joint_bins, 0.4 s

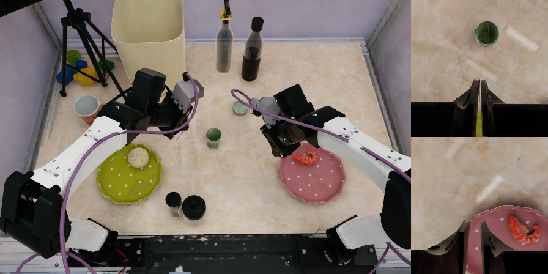R joints 27 81 55 -39 -6 -14, 262 -161 98, 31 29 -90, 67 -75 -1, 11. L joints -28 80 62 -28 21 19, 301 91 176, 40 -62 -67, -83 -56 2, 1. Camera -159 30 953, 48 1 -88, -1 -100 -1

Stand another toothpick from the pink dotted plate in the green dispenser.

100 147 132 104 134 131 30 130 165 112 224 176 118 0
